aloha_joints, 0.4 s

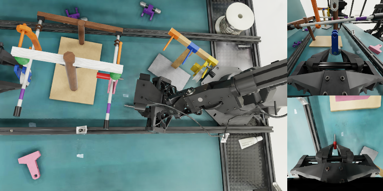R joints 15 -5 55 -29 20 51, -43 -166 30, 7 42 -91, 98 -18 0, 12. L joints 28 26 76 34 -87 7, 34 162 48, -11 -97 -21, -99 12 0, 42. Camera -171 -3 758, 22 -22 -95, -3 -97 22
[0.490, 0.448, 1.334, 0.599, -1.510, 0.125, 0.53, 0.258, -0.092, 0.960, -0.500, 0.347, 0.894, 0.15]

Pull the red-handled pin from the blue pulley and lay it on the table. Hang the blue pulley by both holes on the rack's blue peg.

[0.490, 0.448, 1.334, 0.599, -1.510, 0.125, 0.41, 0.254, -0.065, 0.965, -0.496, 0.330, 0.884, 0.00]
